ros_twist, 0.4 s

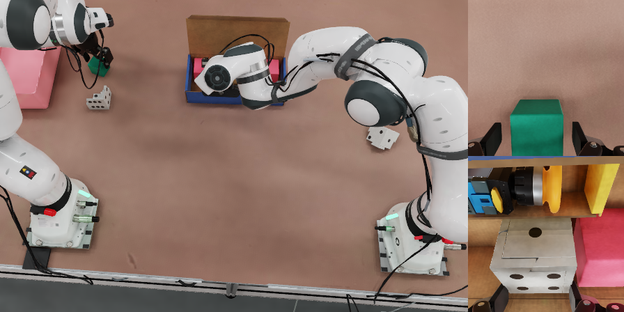R 526 77 75, 70 2 -71, -4 100 -1, 67. L 502 526 39, 0 0 -100, -30 -95 0, 76. Camera -302 3 1166, 39 1 -92, 7 -100 2

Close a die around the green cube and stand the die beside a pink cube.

right_twist: {linear: {x: -0.001, y: 0.001, z: 0.000}, angular: {x: 0.00, y: 0.00, z: 0.00}}
right_gripper: {position: 0.027}
left_twist: {linear: {x: 0.000, y: 0.000, z: 0.000}, angular: {x: 0.00, y: 0.00, z: 0.00}}
left_gripper: {position: 0.076}
